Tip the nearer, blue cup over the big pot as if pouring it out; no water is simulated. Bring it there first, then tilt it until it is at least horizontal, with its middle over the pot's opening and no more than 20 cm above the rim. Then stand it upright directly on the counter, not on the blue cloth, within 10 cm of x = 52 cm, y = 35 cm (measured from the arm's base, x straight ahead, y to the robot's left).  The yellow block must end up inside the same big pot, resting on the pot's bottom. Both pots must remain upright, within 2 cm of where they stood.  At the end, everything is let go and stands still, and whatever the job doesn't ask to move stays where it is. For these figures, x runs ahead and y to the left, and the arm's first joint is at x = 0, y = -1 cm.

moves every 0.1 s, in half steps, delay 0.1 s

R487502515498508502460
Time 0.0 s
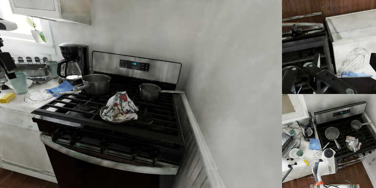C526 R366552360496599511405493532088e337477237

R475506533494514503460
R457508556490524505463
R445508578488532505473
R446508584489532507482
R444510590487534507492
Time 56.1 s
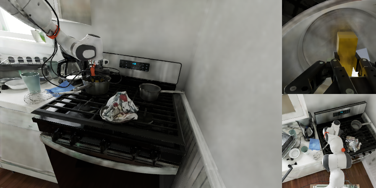C526 R428591442495599516405500469027e379481334

R500498500498500502519
R500498500498500500519
R500498500498500500519
R500498500498500500513
hold
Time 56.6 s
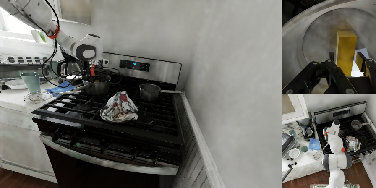C526 R428591442495599516405500469044e379481334

hold
hold
hold
hold
hold
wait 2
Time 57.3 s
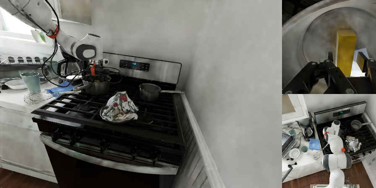C526 R428590442495599516405500469046e379481334

R500478500
R502456500
R502414498
R502378496
R503350492500502500500
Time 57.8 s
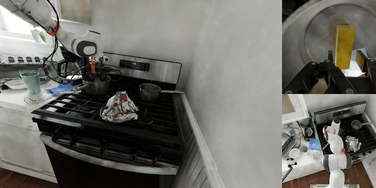C526 R428584443494599516405499468046e378481333

R505338487
R505358485
R507384487
R505432489
R505470491
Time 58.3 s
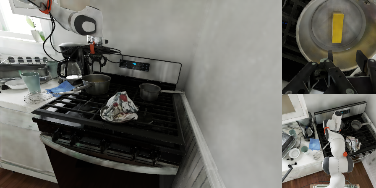C526 R428557443493598517405499468046e376475327

R505496493
R505504493
R505504493
R506504495
R506504495
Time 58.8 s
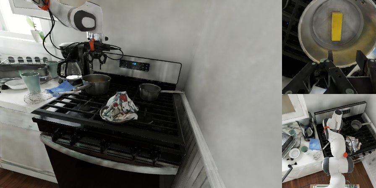C526 R428555442493598516405499469046e376475326

R504504498
R500504498
hold
hold
hold
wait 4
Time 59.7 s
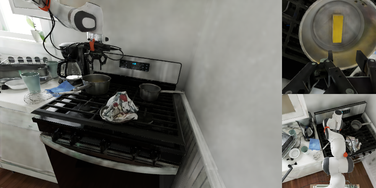C526 R429556442494599515405499470046e376475326

hold
hold
hold
hold
hold
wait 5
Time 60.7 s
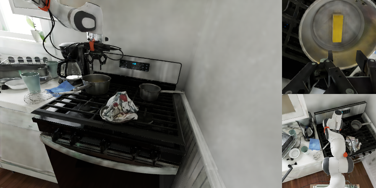C526 R428555442494599516405499469046e376475326

done
